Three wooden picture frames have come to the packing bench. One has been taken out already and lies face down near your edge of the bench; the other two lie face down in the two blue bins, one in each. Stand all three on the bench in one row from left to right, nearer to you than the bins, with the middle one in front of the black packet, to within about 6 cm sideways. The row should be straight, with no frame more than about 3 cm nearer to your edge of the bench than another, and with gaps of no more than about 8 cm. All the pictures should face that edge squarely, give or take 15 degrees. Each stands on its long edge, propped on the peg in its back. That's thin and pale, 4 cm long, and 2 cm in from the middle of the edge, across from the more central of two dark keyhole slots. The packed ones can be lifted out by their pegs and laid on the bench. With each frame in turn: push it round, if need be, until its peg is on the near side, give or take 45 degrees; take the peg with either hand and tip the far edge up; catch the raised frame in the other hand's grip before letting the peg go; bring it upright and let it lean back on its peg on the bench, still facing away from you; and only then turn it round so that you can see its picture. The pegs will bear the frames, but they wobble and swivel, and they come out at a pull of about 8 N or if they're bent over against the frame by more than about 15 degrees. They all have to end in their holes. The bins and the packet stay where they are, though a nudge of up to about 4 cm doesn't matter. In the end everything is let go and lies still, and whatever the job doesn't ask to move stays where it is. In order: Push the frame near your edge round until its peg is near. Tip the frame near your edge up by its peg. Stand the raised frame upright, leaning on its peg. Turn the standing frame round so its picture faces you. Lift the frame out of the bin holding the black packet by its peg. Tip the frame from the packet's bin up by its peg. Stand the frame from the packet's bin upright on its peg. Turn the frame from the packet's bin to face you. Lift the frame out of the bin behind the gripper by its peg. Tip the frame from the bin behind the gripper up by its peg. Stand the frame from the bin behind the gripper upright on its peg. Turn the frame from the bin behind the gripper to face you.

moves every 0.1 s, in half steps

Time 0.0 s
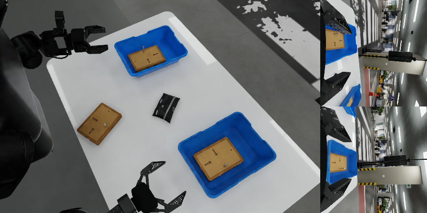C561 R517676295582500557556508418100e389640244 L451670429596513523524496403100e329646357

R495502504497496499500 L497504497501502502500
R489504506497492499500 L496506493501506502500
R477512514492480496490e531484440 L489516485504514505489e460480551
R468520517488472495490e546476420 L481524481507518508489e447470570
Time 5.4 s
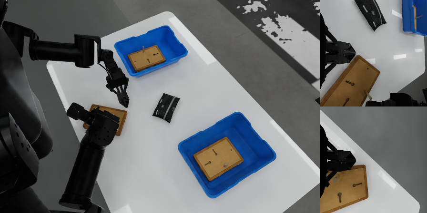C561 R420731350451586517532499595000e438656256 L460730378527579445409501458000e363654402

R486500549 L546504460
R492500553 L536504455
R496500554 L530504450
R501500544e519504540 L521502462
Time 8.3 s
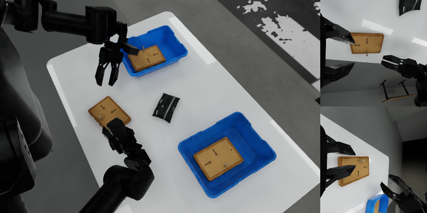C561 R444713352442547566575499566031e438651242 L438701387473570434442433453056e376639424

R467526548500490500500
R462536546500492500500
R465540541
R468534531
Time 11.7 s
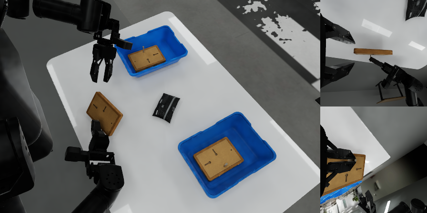C561 R426722360467527590542418540006e432652242 L433701392478570432447433448056e370630432

R492500494510500493495
R496498499505500496495 Le503486510
R498496501 Le503488510
R498496501 L499500504
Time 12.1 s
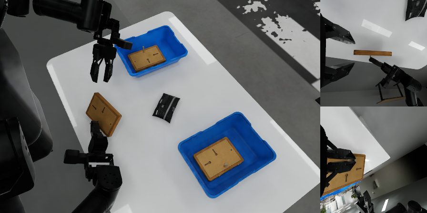C561 R426723360467526591539416538006e432652242 L433701392478570432446433448056e371628433

R498494501
R498494501
R498494501
hold
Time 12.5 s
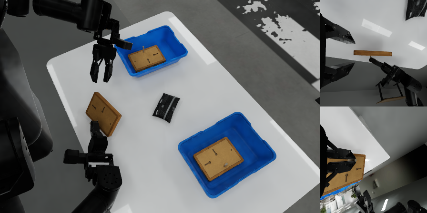C561 R425722360467525591539416537006e432652242 L433702392478570432447433448056e371628433

hold
hold
hold
L498510492
L495520485497500499500
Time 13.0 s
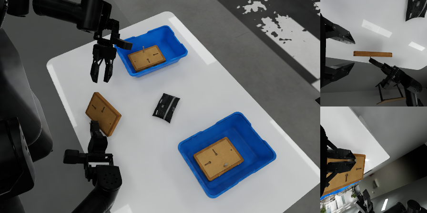C561 R425722360467525591539416537006e432652242 L433703391479570432446433448056e371629433

L487534466
L484544457497500499500
L484546451497500499490
L484542451497500499490
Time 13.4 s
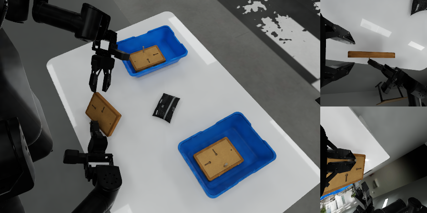C561 R425722360467525591539416537006e432652242 L430711384480570432446434449052e369633430

L488530462498500501488
L491520473498500501493
L498510486498500501460
L498504492498500501460
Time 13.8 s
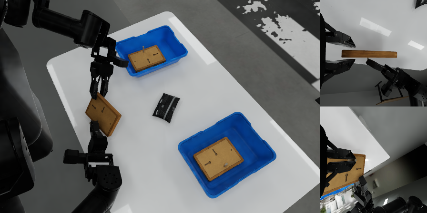C561 R425722360467525591539416537006e432652242 L429715380479569431446433449028e368635428

L499500498500500500466
L500500500500500500481
L499502498500500500480
L499500498500500500480
R501500502500500500514 L500500500
R501500502500500500514
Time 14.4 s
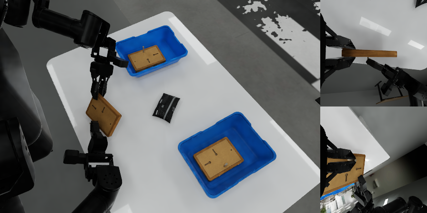C561 R425722360467525591540416537011e432651241 L429715380479569431446433449021e368635428

R503496491500500500511
R508496479500500500505
R520482451 L504492501504506494490
R530470431 L509484503510510491490
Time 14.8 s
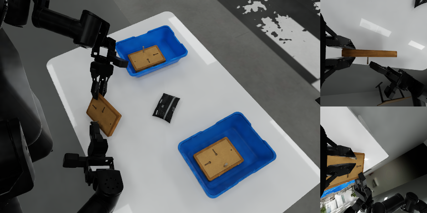C561 R427718354467523592540416536019e433648236 L429714380479571433443435449021e368635428

R549456425491510505500 L521476512520522477490
R561448430487518513500 L529470518529530466490
R581446446480532523500 L530472520529536459490
R598452460474540531500 L525478519528538457490
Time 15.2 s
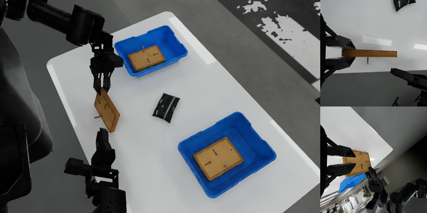C561 R443706343480529594558426535019e432638222 L434710385487587452420462453021e366630432

R602456469473544534500 L519488525525536454490
R606462470473546534500e455454460 L516490524521538453490
R604466471473548534506e452466474 L507496529518536452490
R608472471473548534506 L505496530514536451490
